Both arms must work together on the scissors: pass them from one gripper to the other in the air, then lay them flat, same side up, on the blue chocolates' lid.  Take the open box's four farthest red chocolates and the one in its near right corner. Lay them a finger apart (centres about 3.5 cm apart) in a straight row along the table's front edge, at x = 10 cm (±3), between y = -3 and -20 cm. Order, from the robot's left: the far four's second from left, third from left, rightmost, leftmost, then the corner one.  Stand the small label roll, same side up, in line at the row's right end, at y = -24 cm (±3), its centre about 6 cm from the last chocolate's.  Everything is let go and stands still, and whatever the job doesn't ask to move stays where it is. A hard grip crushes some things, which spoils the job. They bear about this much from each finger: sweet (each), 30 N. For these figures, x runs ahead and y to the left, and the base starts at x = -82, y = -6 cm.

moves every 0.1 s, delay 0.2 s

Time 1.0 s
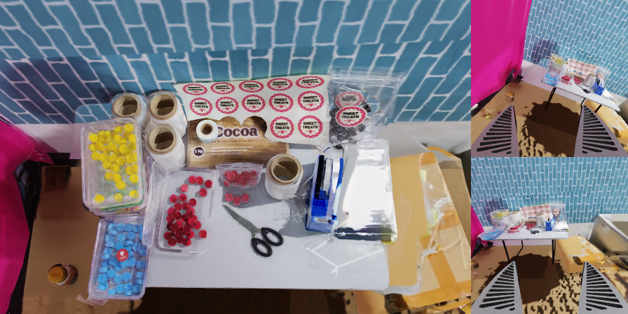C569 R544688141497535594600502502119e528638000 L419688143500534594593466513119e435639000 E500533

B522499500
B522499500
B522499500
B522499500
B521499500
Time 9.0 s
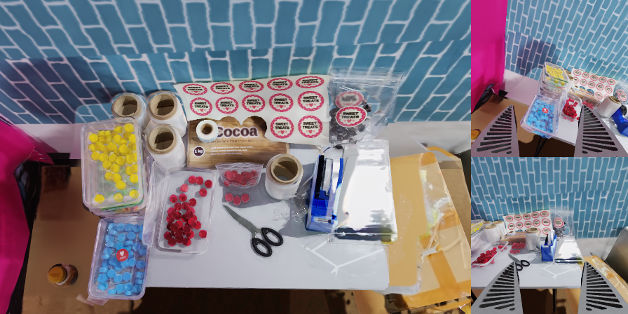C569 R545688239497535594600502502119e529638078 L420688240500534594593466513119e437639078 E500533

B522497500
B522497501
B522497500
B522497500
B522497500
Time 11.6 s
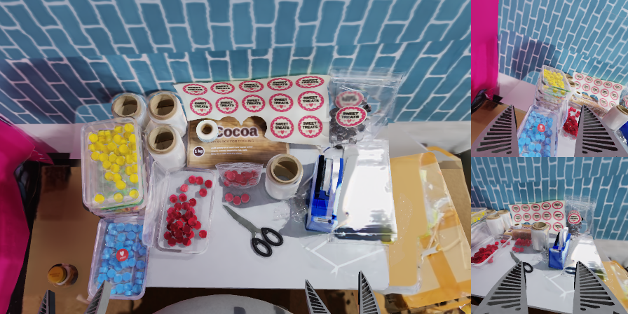C569 R537699265481546587598500522094e542656109 L420688260500534594593466513119e437639097 E500533

R482520520494487497500
R486517518495489498500
R486515518495489498500
R481520518494488497500
R484516517495490497500
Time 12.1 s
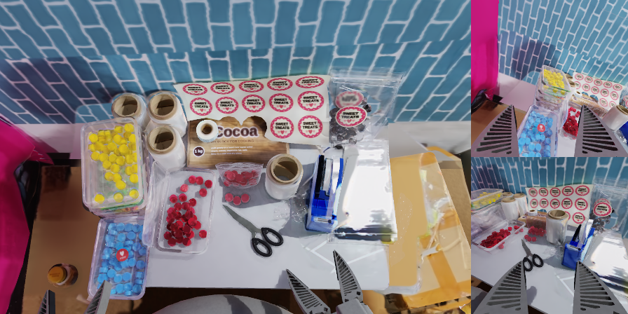C569 R530709273467556576591500541094e556671129 L420688260500534594593466513119e437639097 E500533

R486512514493490495500
R485513512490488493500
R487510513490487491500
R490509514490488489500
R491507514490490490500
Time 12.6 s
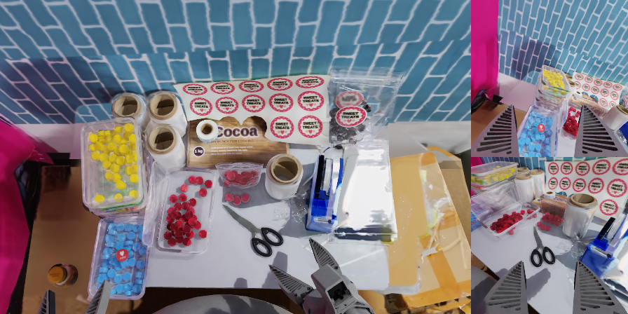C569 R520718278458571557581500559094e570676155 L420688260500534594593466513119e437639097 E500533

R497503516493492491500e554463575
R501505513493493490500e546460568
R508502514495496492500e532467550
R511497518498497493500e518476539
R504498514499497495500
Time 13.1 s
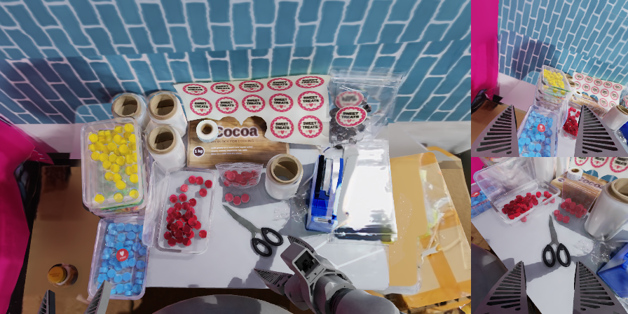C569 R514723279460583539571501570094e585669184 L420688260500534594593466513119e437639097 E500533

R499498510498497497500
R498500507497497497500e506484525
R499499508498497497500
R500497511499498497500
R497499507498498498500
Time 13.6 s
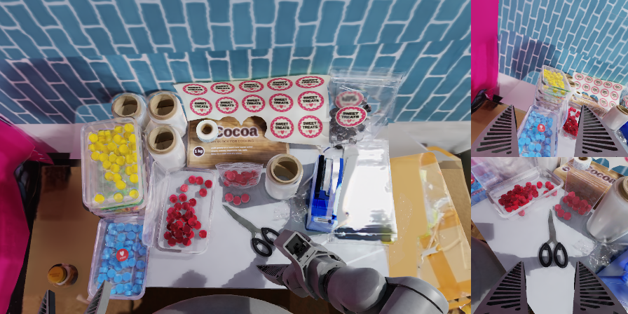C569 R514725281463587532567501575094e589661197 L420688260500534594593466513119e437639097 E500533

R500497506
R501497505
hold
hold
hold
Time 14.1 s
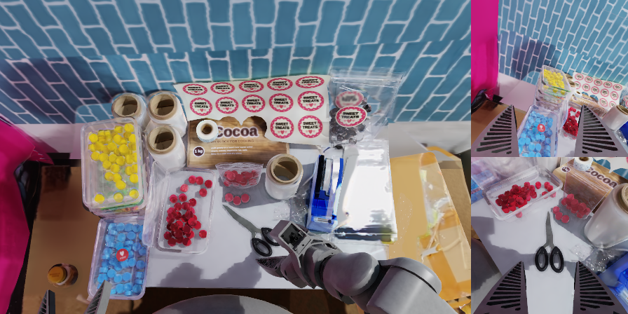C569 R513724284464588531565500576094e589657206 L420688260500534594593466513119e437639097 E500533

hold
R497505502495500494500
R494509505490501488500
R500497527493502486500
R499491534495502488500e474460562
R496490526498501493500e481471540
R495491523502501498500
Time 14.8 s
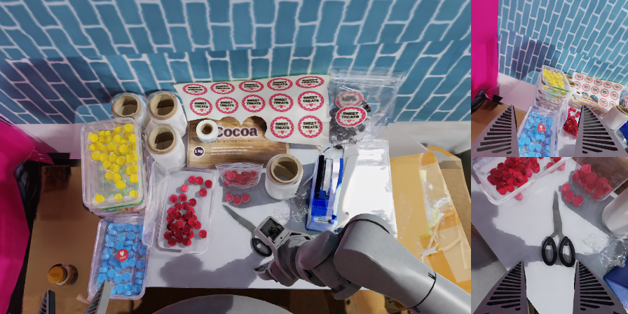C569 R512733280481597512566504575094e584648221 L420688260500534594593466513119e437639097 E500533

R496500510
R497505503
R497506501e504489504
R497508500e505486505
R498499510
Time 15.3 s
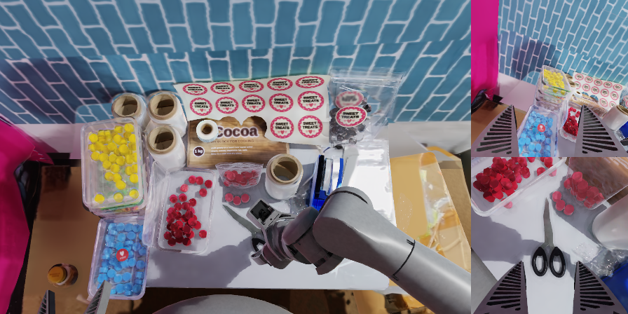C569 R510734284483598512566502575094e580642229 L420688260500534594593466513119e437639097 E500533

R498501508
R499502503
Re502493503
Re502493503
R500500500 B500500500
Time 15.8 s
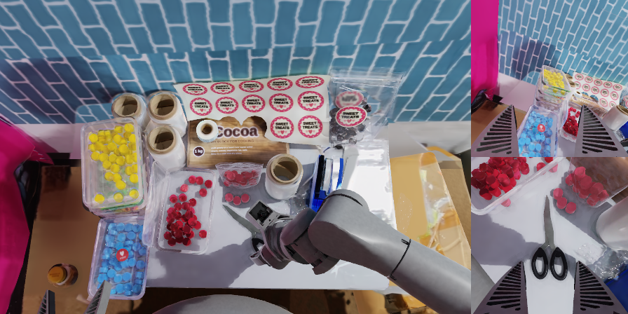C569 R510734286483598514567501575094e581640230 L420688260500534594593466513119e437639097 E500533

R500500500500500500500
R502499496
R501497497
hold
hold
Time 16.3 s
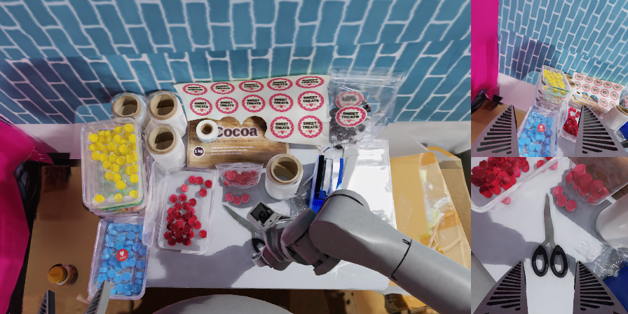C569 R511734285484598513567501574094e581640230 L420688260500534594593466513119e437639097 E500533

hold
R498499502
R496500504501499500500
R495500505
R497500503e503490503
R499500502e505490502
R498495506
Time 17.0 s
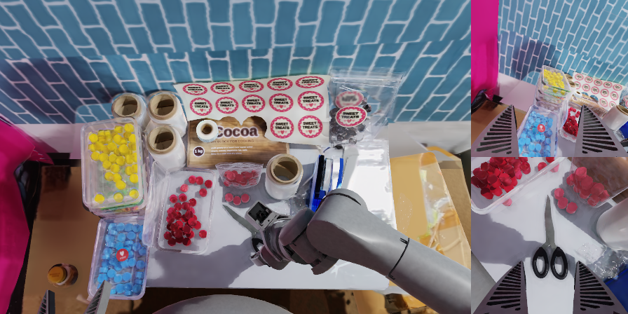C569 R511735285484598513566501575094e581639231 L420688260500534594593466513119e437639097 E500533

R500500500500500500500
hold
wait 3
R499500500500500500474
R499500500500500500474
R499500500500500500490
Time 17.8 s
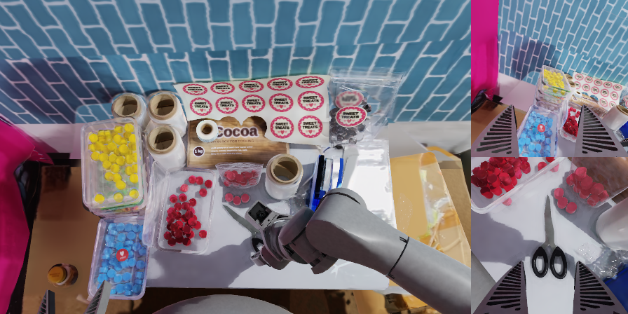C569 R511733286484598513566500575079e581638231 L420688260500534594593466513119e437639097 E500533

hold
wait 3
R499502501500501501500
R497504502501501502500
R498503501
Re504493501
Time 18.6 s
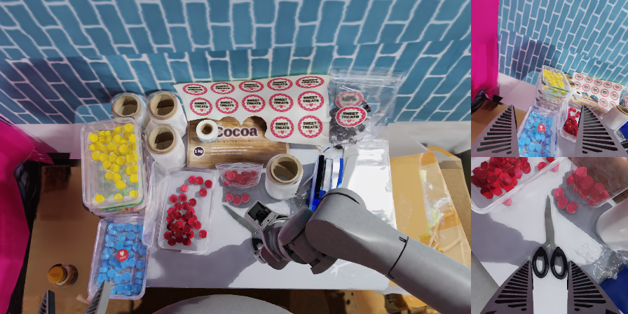C569 R510734286483598514566501575067e581638231 L420688260500534594593466513119e437639097 E500533

Re502493502
R500499502
hold
hold
R500500501500500500495
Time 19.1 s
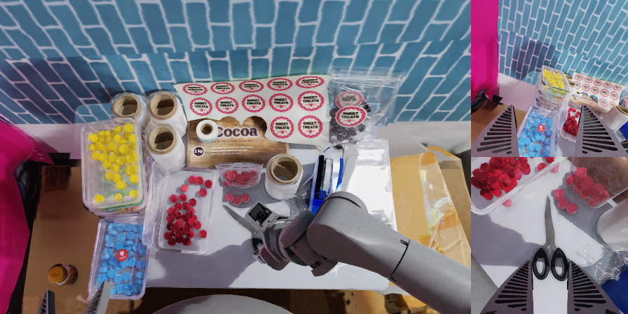C569 R510734286483597514566501575067e582638231 L420688259500534594593466513119e437639097 E500533

R500500501500500500495
R500500500500500500490
R500501501500500500490
R500501501500500500490
R500500500500500500495
R500500500500500500495
